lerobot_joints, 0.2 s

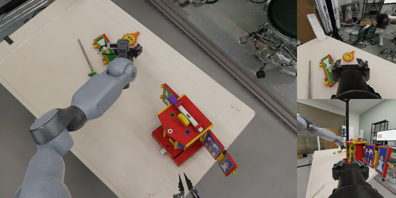R joints -60 63 -18 92 18 12 -20, 377 127 123, 47 88 -9, 88 -47 0, 16. L joints 32 -51 -9 -42 -63 15 -29, 619 685 32, 56 56 -61, 70 -72 -1, 75. Camera 106 -6 1335, 28 31 -91, 74 -67 0
{"right_j1.pos": -59.8, "right_j2.pos": 62.7, "right_j3.pos": -18.3, "right_j4.pos": 92.0, "right_j5.pos": 17.8, "right_j6.pos": 12.4, "right_j7.pos": -20.3, "right_grip.pos": 18, "left_j1.pos": 32.1, "left_j2.pos": -50.9, "left_j3.pos": -9.3, "left_j4.pos": -42.4, "left_j5.pos": -63.1, "left_j6.pos": 14.6, "left_j7.pos": -28.7, "left_grip.pos": 83}

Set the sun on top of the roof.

{"right_j1.pos": -59.8, "right_j2.pos": 62.7, "right_j3.pos": -18.3, "right_j4.pos": 92.0, "right_j5.pos": 17.8, "right_j6.pos": 12.4, "right_j7.pos": -20.3, "right_grip.pos": 17, "left_j1.pos": 28.6, "left_j2.pos": -52.2, "left_j3.pos": -8.0, "left_j4.pos": -36.1, "left_j5.pos": -61.6, "left_j6.pos": 13.3, "left_j7.pos": -25.5, "left_grip.pos": 84}
